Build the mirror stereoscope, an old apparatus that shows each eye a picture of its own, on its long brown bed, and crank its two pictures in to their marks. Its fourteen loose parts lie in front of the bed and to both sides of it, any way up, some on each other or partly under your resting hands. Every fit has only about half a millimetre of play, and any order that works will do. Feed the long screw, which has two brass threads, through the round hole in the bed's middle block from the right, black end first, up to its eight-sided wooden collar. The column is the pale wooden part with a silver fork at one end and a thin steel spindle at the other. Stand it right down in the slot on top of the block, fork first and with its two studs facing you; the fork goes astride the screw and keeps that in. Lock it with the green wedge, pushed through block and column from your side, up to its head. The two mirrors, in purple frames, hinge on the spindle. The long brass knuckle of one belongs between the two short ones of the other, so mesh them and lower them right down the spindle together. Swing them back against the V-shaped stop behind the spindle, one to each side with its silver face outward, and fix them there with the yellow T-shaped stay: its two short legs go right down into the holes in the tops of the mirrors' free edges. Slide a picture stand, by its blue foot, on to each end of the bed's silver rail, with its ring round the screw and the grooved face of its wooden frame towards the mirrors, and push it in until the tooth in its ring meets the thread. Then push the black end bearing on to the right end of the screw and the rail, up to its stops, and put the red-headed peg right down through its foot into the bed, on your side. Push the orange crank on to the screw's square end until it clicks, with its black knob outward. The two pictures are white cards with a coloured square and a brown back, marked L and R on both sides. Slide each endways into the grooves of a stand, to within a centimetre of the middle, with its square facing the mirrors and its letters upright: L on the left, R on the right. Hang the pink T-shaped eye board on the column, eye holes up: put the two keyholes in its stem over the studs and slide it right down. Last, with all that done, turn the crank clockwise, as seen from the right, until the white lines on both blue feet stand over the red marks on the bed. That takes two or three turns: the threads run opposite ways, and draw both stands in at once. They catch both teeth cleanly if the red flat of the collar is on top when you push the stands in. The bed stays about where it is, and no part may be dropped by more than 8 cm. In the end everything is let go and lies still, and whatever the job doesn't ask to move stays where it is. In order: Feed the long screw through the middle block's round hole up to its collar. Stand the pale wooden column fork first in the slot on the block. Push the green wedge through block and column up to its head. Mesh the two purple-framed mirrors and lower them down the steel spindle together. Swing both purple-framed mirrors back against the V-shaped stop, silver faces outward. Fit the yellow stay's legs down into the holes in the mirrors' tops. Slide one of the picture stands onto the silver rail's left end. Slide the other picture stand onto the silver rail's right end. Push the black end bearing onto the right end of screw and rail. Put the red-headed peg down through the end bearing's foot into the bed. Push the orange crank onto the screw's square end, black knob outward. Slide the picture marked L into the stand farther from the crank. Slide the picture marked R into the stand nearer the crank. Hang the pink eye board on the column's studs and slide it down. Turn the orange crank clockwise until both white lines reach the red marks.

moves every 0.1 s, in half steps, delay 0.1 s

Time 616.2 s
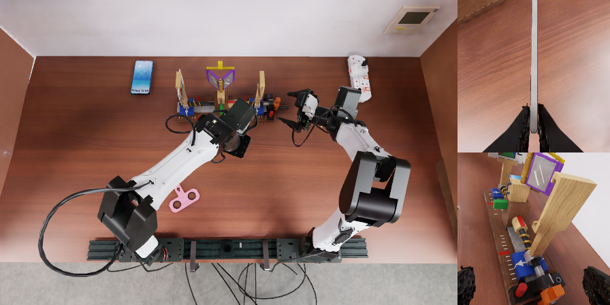C572 R545689352416530545536470588079 L508693319520595525591492458004

R520534521491510499500 L544494561539454509497
R506524509494506498500 L546490557543452504497
R503522507494504498500 L545484554543452500497
R503522507494504498500 L544482549543452497497
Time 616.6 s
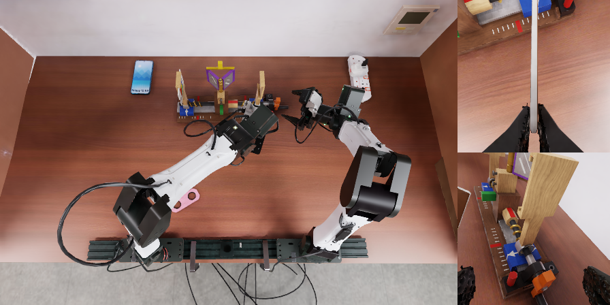C572 R549691355418531547540473587079 L516692326512588545596501473004

R503522507 L543480543542454495497
R501520506 L530484534534462496497
R501514503 L524486533529466496497
R499506502 L521484533528470494497
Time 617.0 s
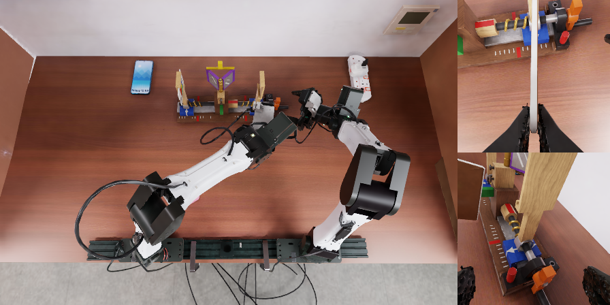C572 R549693355419533548541475587079 L523689330505580560599502488004

L524486533526474493497
L517492528519480496497
L512496529516484498497
L509498530513486499497
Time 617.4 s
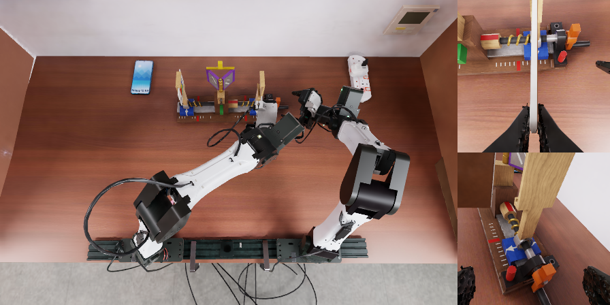C572 R549693356419533548542475587079 L525687333502574567600501496004

L508500532511488498497
L507502533511488498497
L504502529510490499497
L502504526509490501497
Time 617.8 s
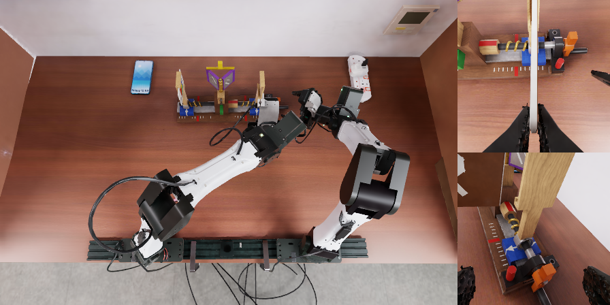C572 R549693356419533548542475587079 L527686335502572569600500497004

L499504523507490500497
L499504523507490500497
L498504521507490500497
L498504521507490500497
L497504522507490500497
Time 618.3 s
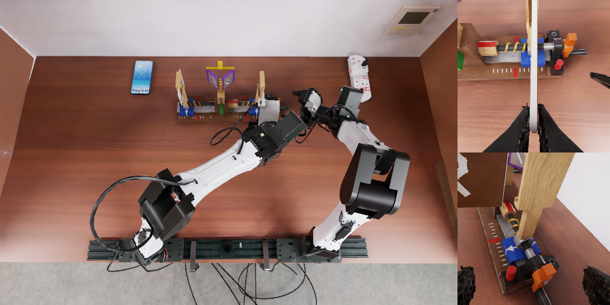C572 R549693356419533548542475587079 L527686336502572569600500498004

L496504517506490502497
L497502512504494501497
L498498506
hold
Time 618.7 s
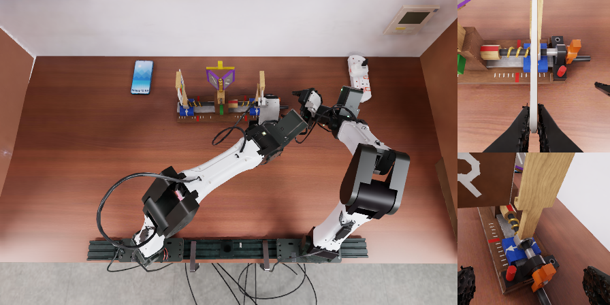C572 R549693356419533548542475587079 L527687338499570571600500501004

hold
hold
hold
L500498500498500499508
L501498503
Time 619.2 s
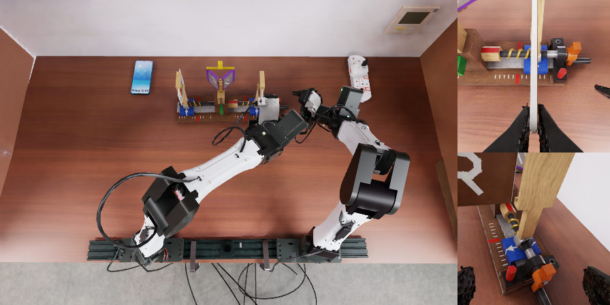C572 R549693356419533548542475587079 L527687338499570572600500502004

L502498504
L502500504
L502504501
L500508500
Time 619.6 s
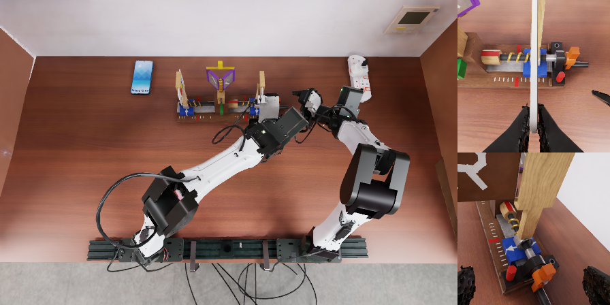C572 R549693356419533548542475587079 L527685339499569572600499502004

L500508500
L500508500
L502508501
L503508499
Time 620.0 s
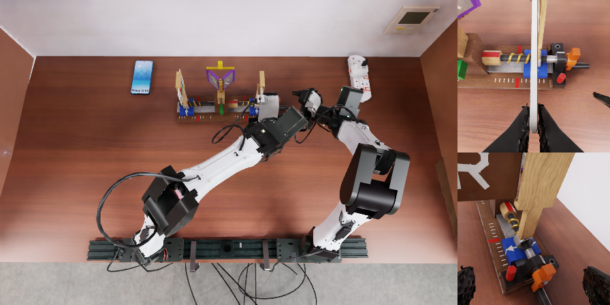C572 R549693356419533548542475587079 L527685340499569572600499503004

L501508498
L501506498
L501506498
L502506501
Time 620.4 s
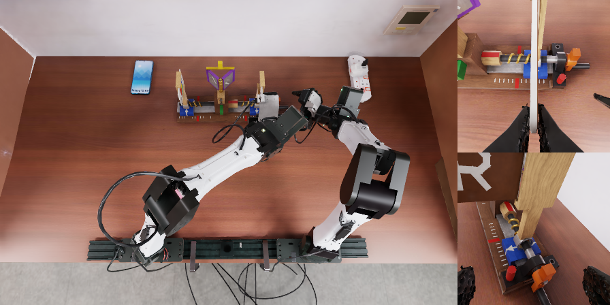C572 R549693356419533548542475587079 L527686340499569572600499503004

L502504501
hold
L501500503
hold
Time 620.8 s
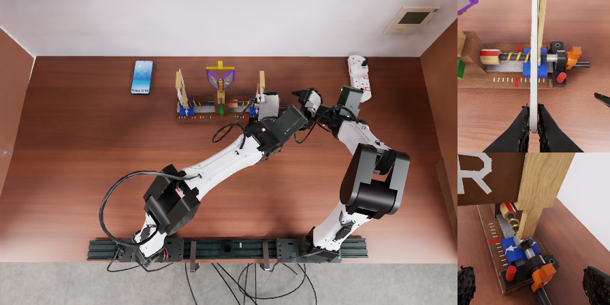C572 R549693356419533548542475587079 L527687341499570571600499503004

hold
L501500503
L499500504
L500500507
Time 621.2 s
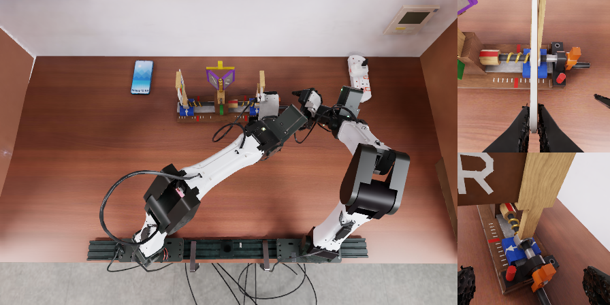C572 R549693356419533548542475587079 L527686341499570571600499503004

L500500507
L499500509
L499498509
L499498509
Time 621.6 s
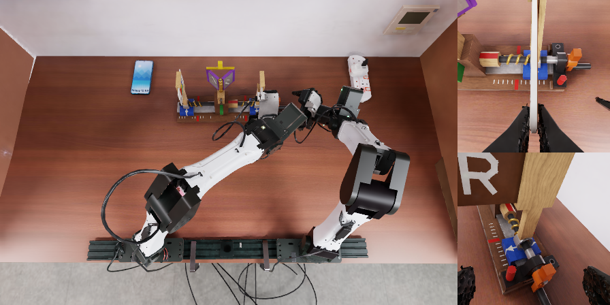C572 R549693356419533548542475587079 L527687342499570571600499502004

L499498512
L500498514
L499498516
L499498516
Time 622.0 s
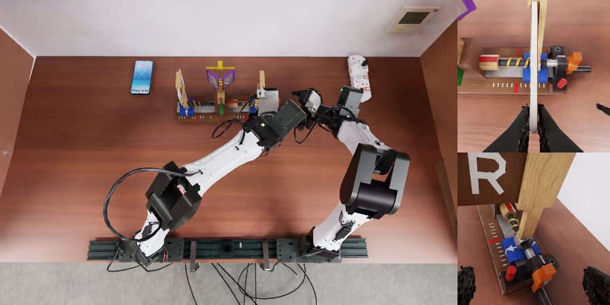C572 R549693356419533548542475587079 L527687344499570571600499502004

L499498516
L499498516
L499498516
L501498517
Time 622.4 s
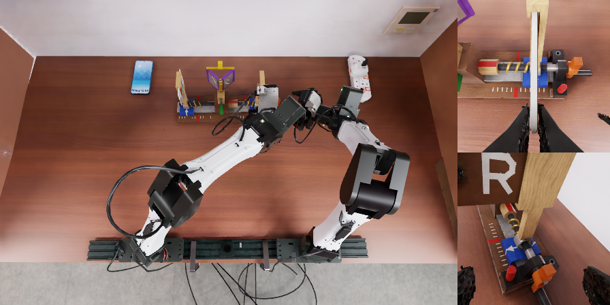C572 R549693356419533548542475587079 L527687346499570571600499502004

L499498516
L499498516
L501498517
L501498517
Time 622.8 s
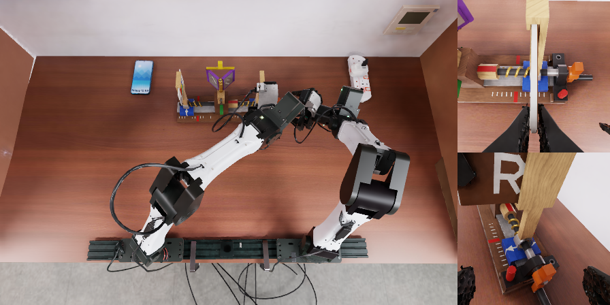C572 R549693356419533548542475587079 L527687349499570571600499502004

L499498516
L499498516
L500498514
L499498516
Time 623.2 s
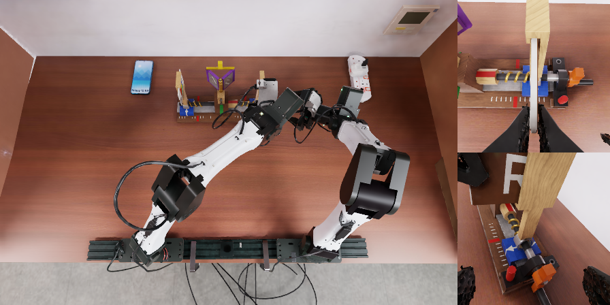C572 R549693356419533548542475587079 L527687352499570571600499502004

L499498516
L499498516
L501498517
L501498517
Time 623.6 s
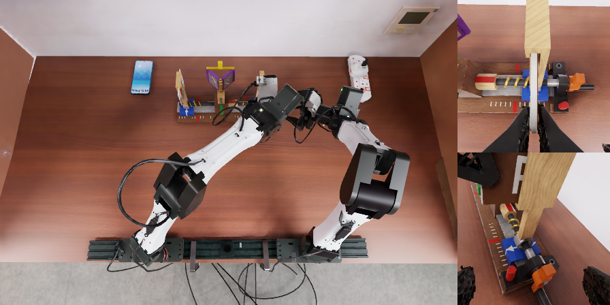C572 R549693356419533548542475587079 L527687354499570571600499502004

L499498516
L499498516
L499498516
L499498516
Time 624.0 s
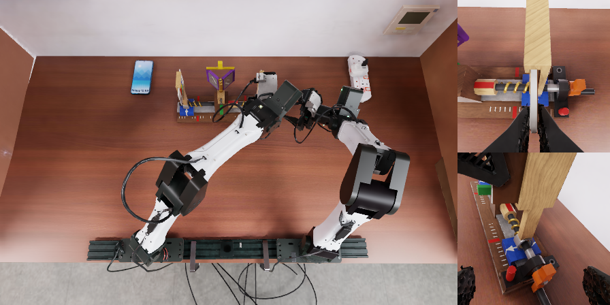C572 R549693356419533548542475587079 L527687357499570571600499502004

L499498512
L499498504
hold
hold
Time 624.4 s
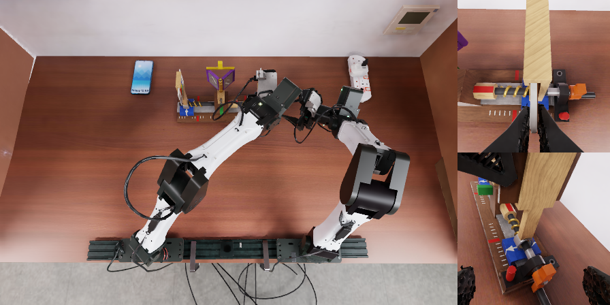C572 R549693356419533548542475587079 L527687358499570571600499502004

hold
L500498500502500501528
L500498500502500501528
L500498500502500501514
hold
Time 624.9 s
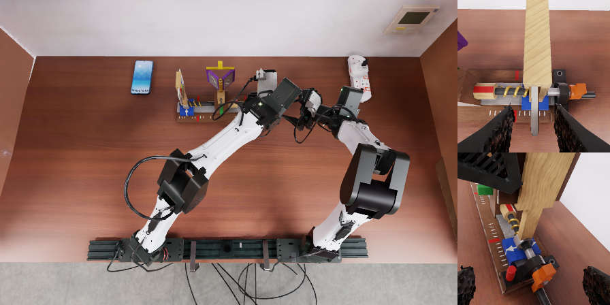C572 R549693356419533548542475587079 L527687358499570571600499502030

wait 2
L502480475
L506464451501500498500
L501450438
L503432430503498495500
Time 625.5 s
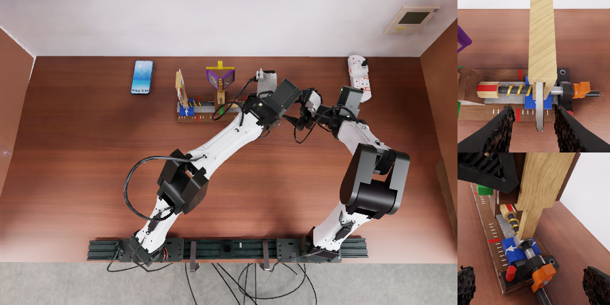C572 R549693356419533548542475587079 L526687357497571570600502502031

L505426443503498492500
L500434457503498492500
L501454474503498492500
L505458482504498491500
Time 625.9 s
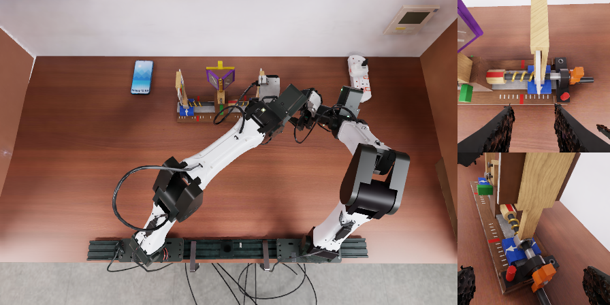C572 R549693356419533548542475587079 L526681350497572570600503501031

L507458483504500491500
L506458484504500491500
L507458486505500489500
L508458484505500489500
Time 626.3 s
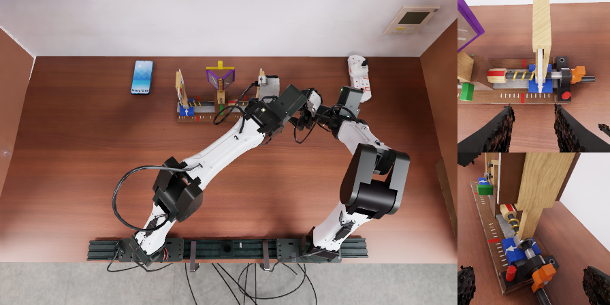C572 R549693356419533548542475587079 L526681349496572569600503502031

L507462486504500491500
L504476491503500495500
L502494497
L500506500
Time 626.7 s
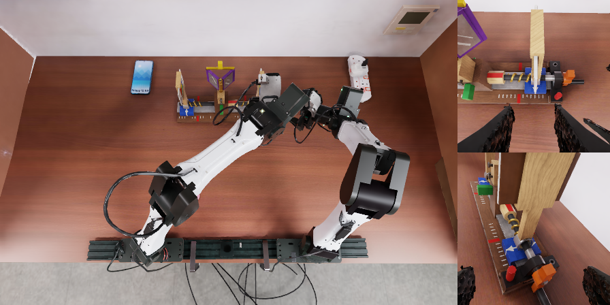C572 R549693356419533548542475587079 L527675348499570571600499502031

L500508500
L500508500
L500508500
L500508500
L500508500
L500506500
L500506500
L500506500
L499506502
L499508502
L500506500
L500506500
L499506502
L500506500
L500506500
R504486479493506500500 L478514497493506507540
R509470461486512500500 L456522494486514514540
R516452441478522497500 L438526478478522522536
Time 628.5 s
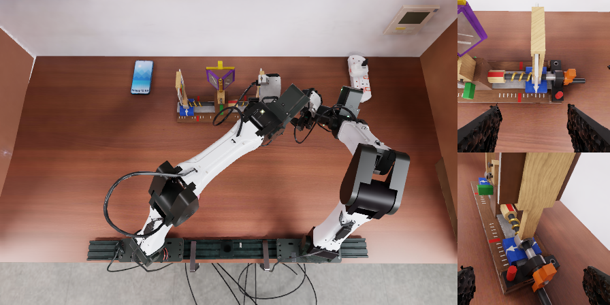C572 R549693355419534548542477588079 L526678347498571570600502501060

R527438434474532495500 L425510469476528522518
R536442435474538492500 L424496456477532520508
R541460436471540493500 L431496449478534519500
R531486453476532496500 L452496461482528512500
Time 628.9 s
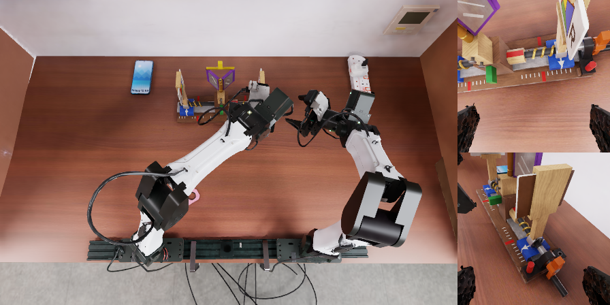C572 R551682345425540553552486584079 L515683341495580560598515489087

R531494453476532496500 L453506459482528512500
R529496445472534498500 L446514452479528513500
R527496448476530496500 L451510458481524511500
R528490444481530497500 L451506455482526509500
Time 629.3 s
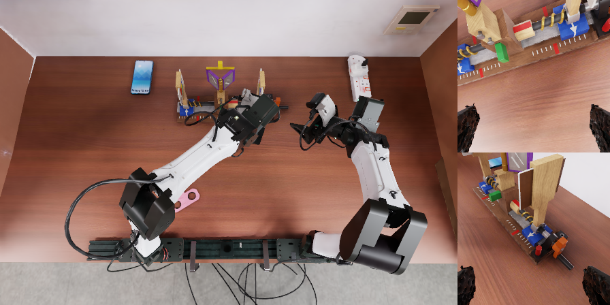C572 R555679338433548558563494578079 L507686334495585552594522474087

R527500434476532496500 L447510450480528508500
R524504435478530497500 L447510450480526508500
R524504435479532496500 L447512450478526507500
R523510429478532497500 L446516444477528506500
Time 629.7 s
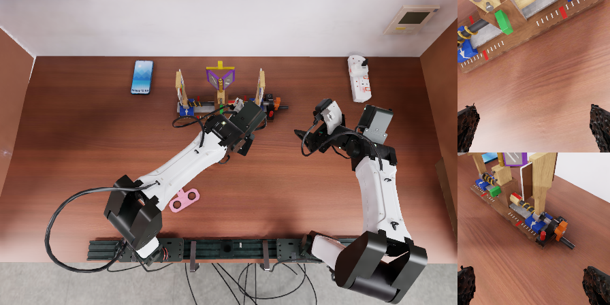C572 R557675330441553561572500570079 L499689326494590544589525462087

R522516431477532499500 L448518444477526506500
R520516441481530497500 L451516441476528503500
R518520447482526498500 L451518436477530502500
R517524449482524498500 L451520436477528502500
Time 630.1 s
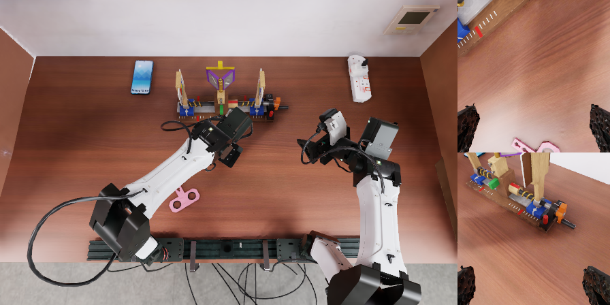C572 R559674321449559563580504560079 L490693317493594534582525448087

R514522464486518500500 L453520433476528501500
R513522477489514498500 L455522431474528499500
R511522483491510499500 L454524428475528498500
R508522484491508499500 L458524426474530495500
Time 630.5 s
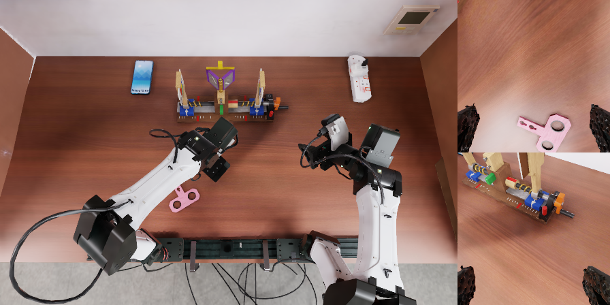C572 R560674317453561564583506555079 L482698307493597523574520436087

R508522484493508500500 L459526422474530495500
R508520484493508500500 L461526421474530492500
R506516487494506498500 L465526426476526493500
R502508494 L472522433478524490500
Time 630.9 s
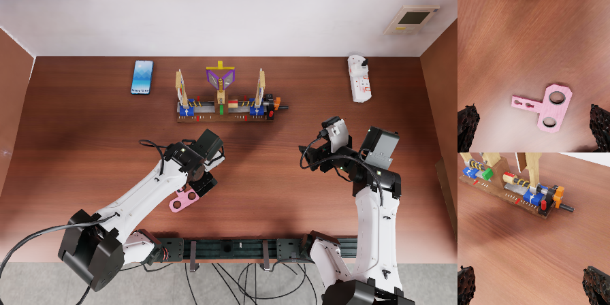C572 R561676316455563563584508553079 L474702295494599512565513425087

R502504497 L478520442481520489500
L483516450482518491500
L490512462487514491500
L494514472489510491500
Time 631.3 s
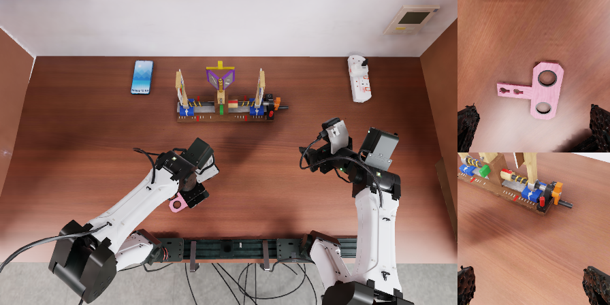C572 R561677315456564563585508552079 L470706287496600504557506418087

L497516479491506492500
L499518483493504493500
L503518488496502492500
L502518489496500492500
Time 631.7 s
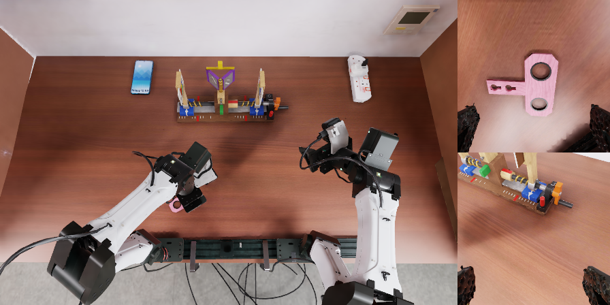C572 R561677315456564563585508552079 L468708284496600501555503416087

L502516489494500491500
L504516491494502491500
L504510491496502492500
L503506492496500492500
